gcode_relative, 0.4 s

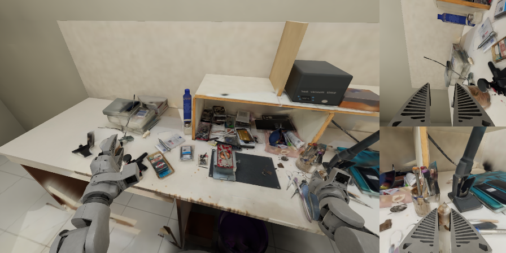R 476 -565 49, 73 -55 -40, -61 -80 0, 26. L 487 302 233, 98 19 -9, -7 -12 -99, 58. Base. Camera 52 25 633, 81 0 -59, 0 -100 0

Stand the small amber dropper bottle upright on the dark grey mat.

T1 G91 G1 X2.1 Y17.7 Z39.9 A-0.1 B0.0 C0.1 S17.2
T2 G91 G1 X0.0 Y0.0 Z0.0 A0.0 B0.0 C0.0 S59.0
